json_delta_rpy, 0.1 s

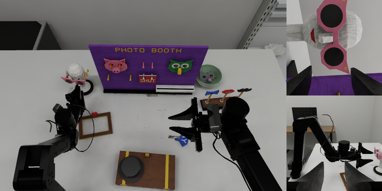R 238 -81 321, 2 100 0, 100 -2 0, 29. L 471 302 130, 100 -9 -2, 2 -4 100, 50. Camera 5 0 908, 49 1 -87, 1 -100 -1

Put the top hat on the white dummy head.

{"right": {"grip": 0.34}, "left": {"position": {"x": -14.1, "y": -6.6, "z": -2.3}, "rotation": {"roll": 5.6, "pitch": 1.5, "yaw": -3.5}, "grip": 0.57}}
